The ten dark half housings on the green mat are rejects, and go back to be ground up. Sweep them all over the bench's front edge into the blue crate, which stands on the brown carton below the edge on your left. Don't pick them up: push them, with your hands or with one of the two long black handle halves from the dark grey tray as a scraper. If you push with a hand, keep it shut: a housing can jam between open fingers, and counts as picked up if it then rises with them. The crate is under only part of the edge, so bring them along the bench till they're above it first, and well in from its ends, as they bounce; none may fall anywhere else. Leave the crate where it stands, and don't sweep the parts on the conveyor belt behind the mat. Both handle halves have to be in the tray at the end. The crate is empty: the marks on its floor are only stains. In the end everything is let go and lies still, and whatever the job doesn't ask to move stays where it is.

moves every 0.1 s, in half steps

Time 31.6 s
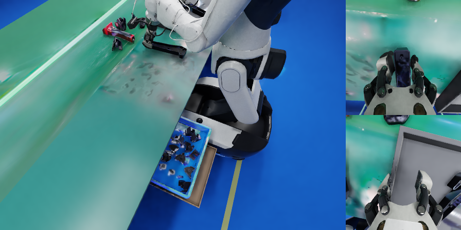C562 R502640513449585510519499598067e611591502 L466654457478597505531503595042e529588385

R460500456499504489500 L506520527e484492511
R458498453497504490500 L506522519e484494504
R461498460498504492500 L500522512
R477498479 L498514505500500500521
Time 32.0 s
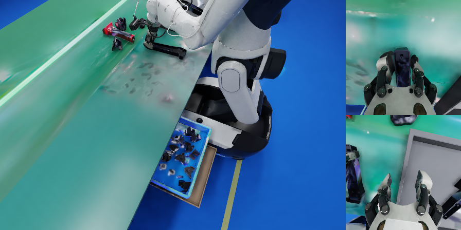C562 R495640505455589511522499598067e600594500 L467659460478597504532503595043e527587387

R490498490e487498510 L503502505502500499521
Re497496511 L502498503502500499518
hold
hold
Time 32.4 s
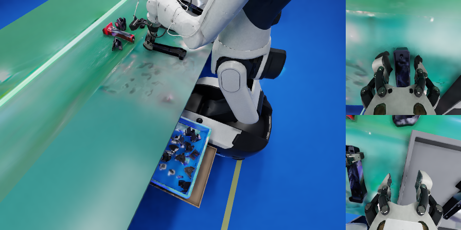C562 R495640504455589511522499598067e599594501 L467659461478597505532503595061e527587387

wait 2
L500470500
L500440500
L493456499
R491502484 L489462484501502506507
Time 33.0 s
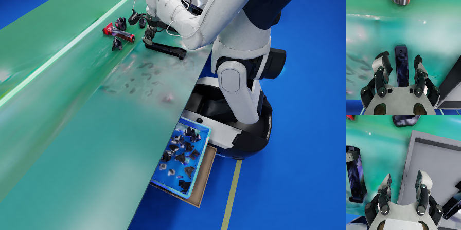C562 R494640504455589511522499598067e599594501 L467650460478597506532502595063e526588385

R484504468499502498500e477500504 L487454461501504506507
R486502471e480498509 L489464472e485506460
R483502466499500498500 L487480464500506504500e486506455
R478506457501504497500 L481482446501510506500
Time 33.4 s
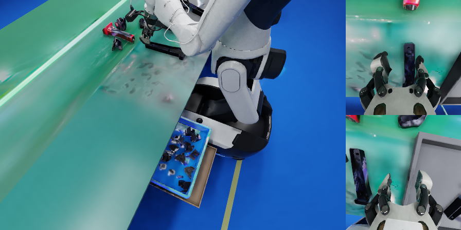C562 R491641498456589512524499597067e594594500 L465644453475597508536502593068e524589377

R470508439 L480482436501508506500
R470506439499502498500 L482484435501506506500
R471506440498504497500 L480484436503508505500
R471506440 L479484434503508505500
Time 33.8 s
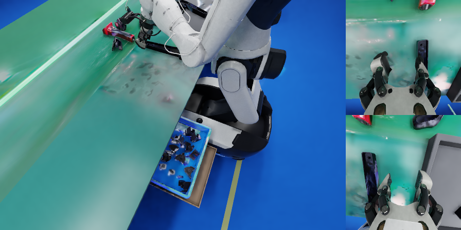C562 R486643486458590513527499596067e586596494 L461640441473595512542501591068e525591364

R471506440499502498500e459500479 L477484435502508508500
R471506440499504498500e457498480 L478484437502508508500
R470504441 L480484436501508506500e491488427
R471506440499502498500 L479482434501508506500e489484423
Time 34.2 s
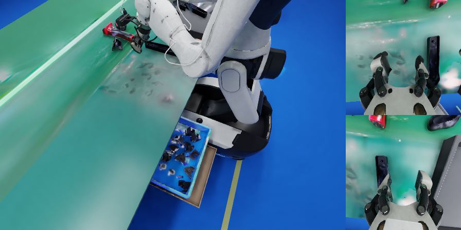C562 R480644475459590513529499596067e579596489 L458636428469594516548501588068e525590351

R472510442498504497500 L476482433502508508500
R472510445 L481484437501506506500
R482506464 L487492457
R486510471500502500500 L491494471502504503500e489482460
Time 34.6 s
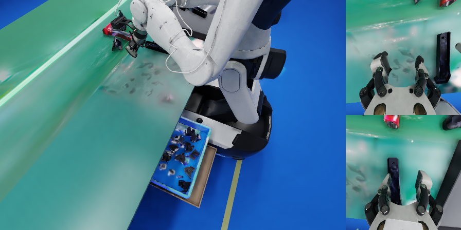C562 R476646466461591513531499595067e573595483 L455633419467593519552501586068e525587341

R487514473 L493492474502504503500e487480457
R487514468 L489494467497502504500
R489510476 L494496481
R492508482 L495498487
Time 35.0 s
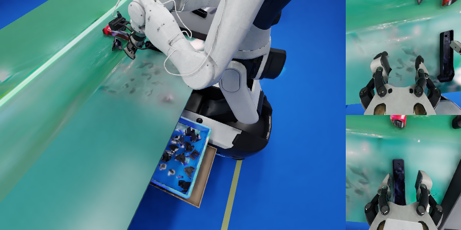C562 R473649461461591514532499595067e570594479 L453632414466592519553502585068e524585335

R494508485e497500474 L497498495e487486480
R493506488e500500475 Le481484478
R498508485 L496498497
R499510489
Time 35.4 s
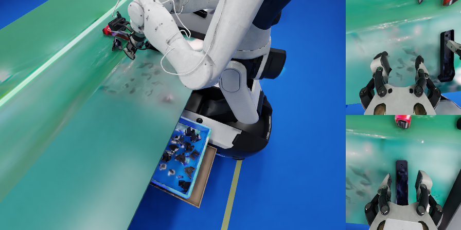C562 R472650459461591514532499595067e569594475 L453632414466592519553502585068e522583333

R499510489
R499508489 Le485486485
R500504491 Le481484483
R501502493 L498500497
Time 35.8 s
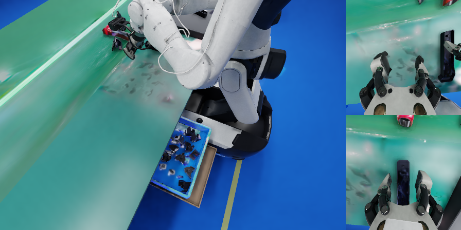C562 R472652458461591514532499595067e569594474 L453632414466592519553502585068e520581332

R500500496
hold
hold
hold
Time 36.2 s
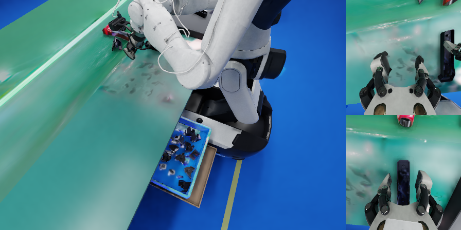C562 R471652457461591514532499595067e569594474 L453632414466592519553502585068e520581331

hold
hold
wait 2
R500514500
R499526498
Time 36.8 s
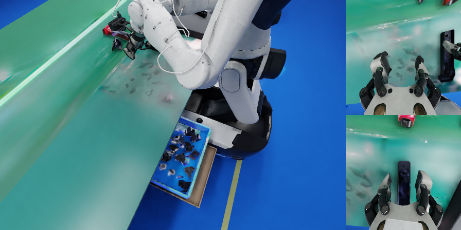C562 R471653457461591514532499595067e569594474 L453632414466592519553502585068e520581331

R499532498499502498500
R499532498
R497528499500502500500
R499524498
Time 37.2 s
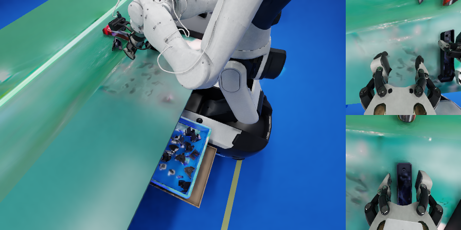C562 R470659457461591515533499594067e568594472 L453632414466592519553502585068e520581331

R501514497499502498460
R502504499499502498460
R500500500500500500460
R499498503500500500460
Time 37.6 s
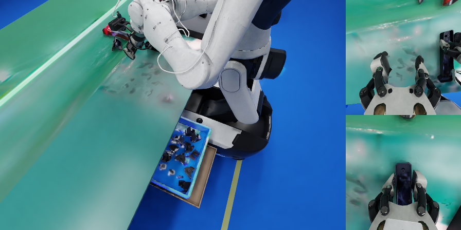C562 R471660457462591515534499594043e568594471 L453632414466592519553502585068e520581331

R499498503500500500460
R498498501500500500460
R500486504
R502474508
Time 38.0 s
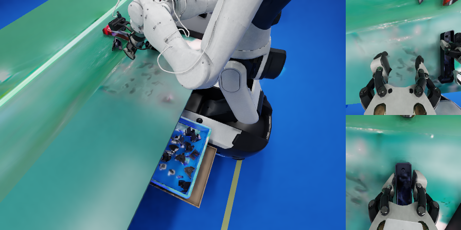C562 R471659457462592514534499594043e568594472 L453632414466592519553502585068e520581331

R501456513
R502444515
R500440516
R502444515e506502503
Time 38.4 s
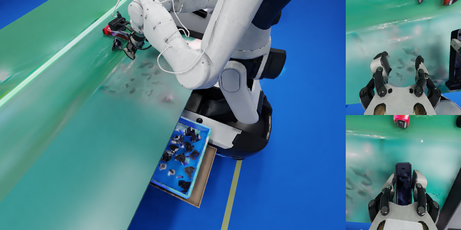C562 R472648460462591515534499594043e569594475 L453632414466592519553502585068e520581331

R500466512e507502496
R500490500
R503502496
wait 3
R511502516500498500490
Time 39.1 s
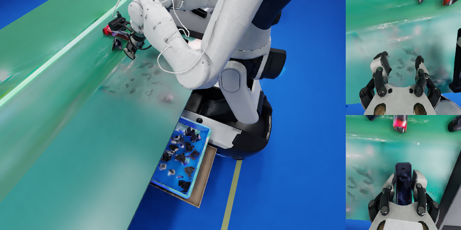C562 R472645461461591514533499594043e570594475 L453632414466592519553502585068e520581331

R520500537500496500490
R528502555500496500490
R531502560500496500490
R534502561500496500490
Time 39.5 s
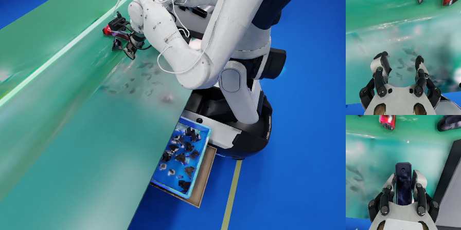C562 R477645471461591513530499595043e576596481 L453632414466592519553502585068e520581331

R534502561500496500490
R534500561500496500490
R533500564500496500490
R532500562500494500490
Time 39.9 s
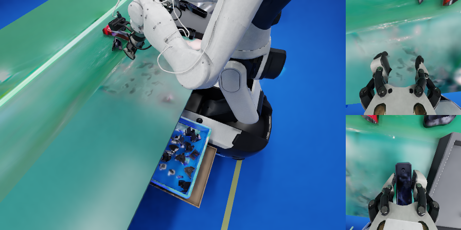C562 R484645483461591511526500597043e584597489 L453632414466592519553502585068e520581331

R532500562
R532500562501496502490
R532500562501494502490
R533502564502494499490
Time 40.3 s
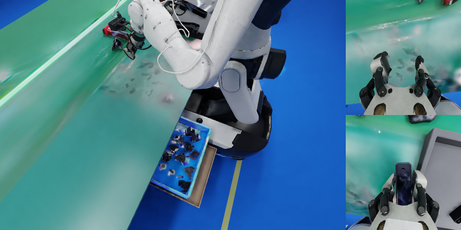C562 R491645495460591509521500598043e592595496 L453632414466592519553502585068e520581331

R533500564e536484548
R532500562500496500490e537480550
R532500565503494501490
R533500564503496501490
